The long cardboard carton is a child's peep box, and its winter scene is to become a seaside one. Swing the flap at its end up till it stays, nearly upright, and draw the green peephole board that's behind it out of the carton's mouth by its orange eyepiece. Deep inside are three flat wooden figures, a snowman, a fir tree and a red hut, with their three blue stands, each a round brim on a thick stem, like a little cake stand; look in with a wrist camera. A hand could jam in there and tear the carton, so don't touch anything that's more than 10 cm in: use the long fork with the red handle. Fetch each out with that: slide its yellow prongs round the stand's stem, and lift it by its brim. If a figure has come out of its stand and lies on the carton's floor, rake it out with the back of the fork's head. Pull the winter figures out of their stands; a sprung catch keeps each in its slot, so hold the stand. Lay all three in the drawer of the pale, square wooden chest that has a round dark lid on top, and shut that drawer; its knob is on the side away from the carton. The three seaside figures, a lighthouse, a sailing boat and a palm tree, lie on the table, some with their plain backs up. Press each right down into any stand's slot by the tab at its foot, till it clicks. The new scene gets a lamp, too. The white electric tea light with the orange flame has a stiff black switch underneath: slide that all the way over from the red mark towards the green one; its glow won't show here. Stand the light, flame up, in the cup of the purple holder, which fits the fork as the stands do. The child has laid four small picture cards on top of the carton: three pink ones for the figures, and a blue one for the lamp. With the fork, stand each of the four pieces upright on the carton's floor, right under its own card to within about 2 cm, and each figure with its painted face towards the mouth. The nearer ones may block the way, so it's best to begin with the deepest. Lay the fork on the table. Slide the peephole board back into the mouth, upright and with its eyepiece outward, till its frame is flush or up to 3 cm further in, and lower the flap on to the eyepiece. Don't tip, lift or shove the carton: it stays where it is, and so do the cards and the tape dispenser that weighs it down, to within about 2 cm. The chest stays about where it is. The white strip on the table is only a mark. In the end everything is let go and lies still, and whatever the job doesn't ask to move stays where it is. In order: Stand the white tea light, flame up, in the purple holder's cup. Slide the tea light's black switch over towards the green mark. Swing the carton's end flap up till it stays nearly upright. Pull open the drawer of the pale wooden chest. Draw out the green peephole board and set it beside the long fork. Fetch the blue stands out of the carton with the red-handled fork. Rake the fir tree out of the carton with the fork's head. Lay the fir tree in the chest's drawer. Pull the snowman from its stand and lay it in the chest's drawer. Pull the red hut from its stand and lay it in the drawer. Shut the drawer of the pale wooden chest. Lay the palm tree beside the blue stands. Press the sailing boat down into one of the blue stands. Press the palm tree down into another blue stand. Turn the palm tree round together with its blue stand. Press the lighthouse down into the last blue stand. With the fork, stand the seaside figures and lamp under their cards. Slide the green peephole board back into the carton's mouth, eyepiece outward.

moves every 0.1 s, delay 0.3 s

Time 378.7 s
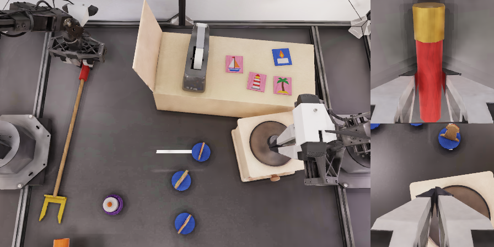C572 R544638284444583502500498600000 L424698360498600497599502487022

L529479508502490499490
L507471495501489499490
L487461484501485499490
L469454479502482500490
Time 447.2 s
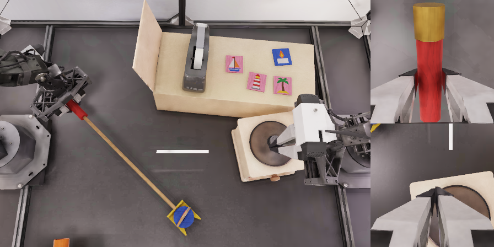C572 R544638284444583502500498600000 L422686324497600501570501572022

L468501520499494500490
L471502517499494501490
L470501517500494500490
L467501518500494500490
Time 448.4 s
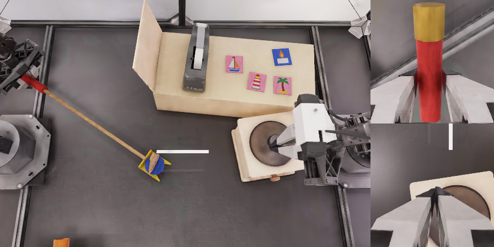C572 R544638284444583502500498600000 L391686342497600498556503583022

L467498523501492500490
L469498521501493500490
L467498521501491500490
L466498523501490500490
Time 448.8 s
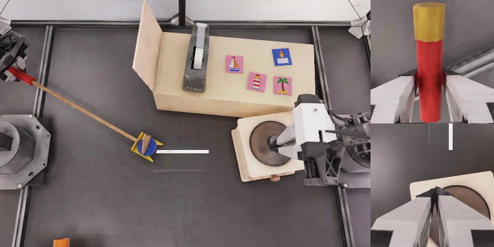C572 R544638284444583502500498600000 L381686348497600498549503587022

L469498521501491500490
L468499522501489500490
L466500524501486500490
L475499519501489500490
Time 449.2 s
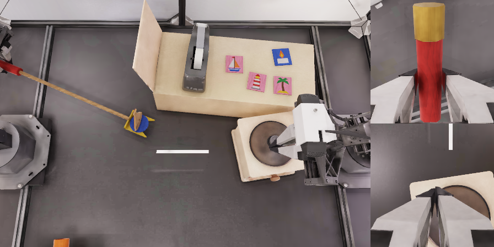C572 R544638284444583502500498600000 L370686354498600498539503592022

L481500517501488500490
L485502518501486500490
L500503515501486500490
L515502511501489500490
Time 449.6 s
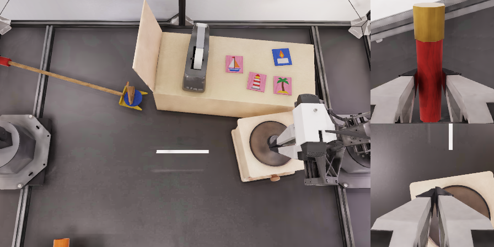C572 R544638284444583502500498600000 L362687360498600498528503596022

L529500506501495500490
L536499502
L538499498
L538497497
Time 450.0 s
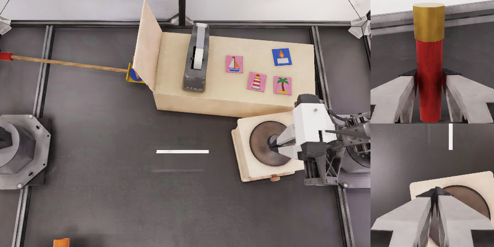C572 R544638284444583502500498600000 L363688363498600497512503599022

L539497496
L539497497
L540497497
L540497497
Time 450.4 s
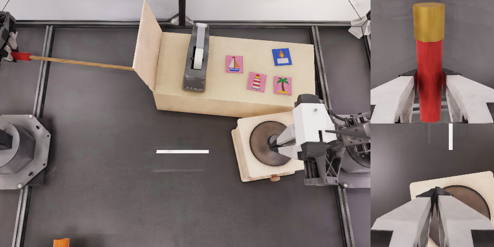C572 R544638284444583502500498600000 L375688363498600497511504599022

L540497497
L541497496
L541497496
L541497496
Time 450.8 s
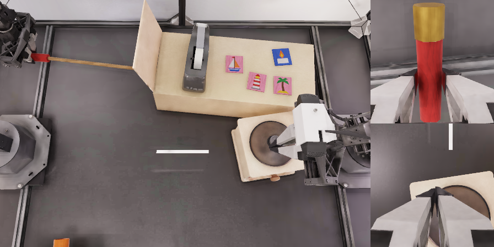C572 R544638284444583502500498600000 L388688362497600497511503599022

L538497499
L537497501
L531498501
L527498501
